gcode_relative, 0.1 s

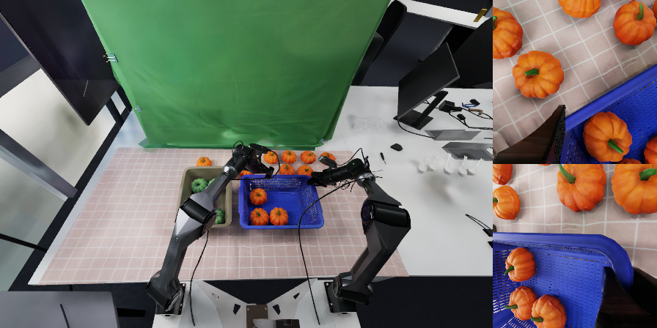R 427 -272 92, 25 51 -82, 1 -85 -53, 18. L 453 -25 140, 31 -31 -90, -47 -87 13, 97. Camera -68 57 852, 62 -3 -78, -1 -100 3

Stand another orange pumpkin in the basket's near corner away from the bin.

T1 G91 G1 X0.0 Y0.0 Z0.0 A0.0 B0.0 C0.0 S13.2
T2 G91 G1 X12.4 Y7.9 Z-3.7 A-0.6 B-0.4 C0.7 S98.0
